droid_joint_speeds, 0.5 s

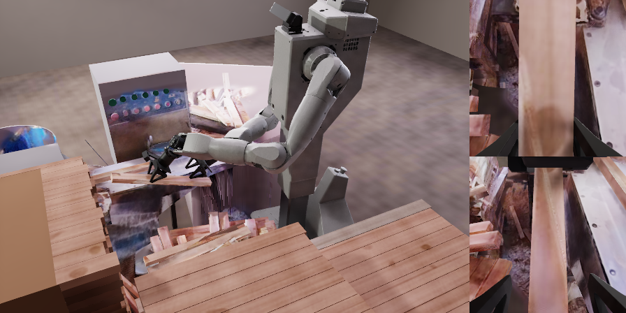R joints -9 -2 41 92 -23 -31 -45, 599 83 86, 88 1 -47, 6 -99 9, 67. L joints 46 26 -59 -74 89 28 -49, 779 96 103, 67 -2 -74, 6 -99 8, 42. Torso joints -237. Base. Head 3 58. Camera 865 1636 1240, -25 -79 -56, -95 30 0

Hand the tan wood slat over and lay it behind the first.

[-0.07, 0.03, -0.04, -0.16, 0.01, 0.06, 0.10, 0.24, 0.00, 0.00, 0.00, 0.00, 0.00, 0.00, 0.00, 1.00, 0.000, 0.000, 0.000, 0.000, 0.00, 0.00]
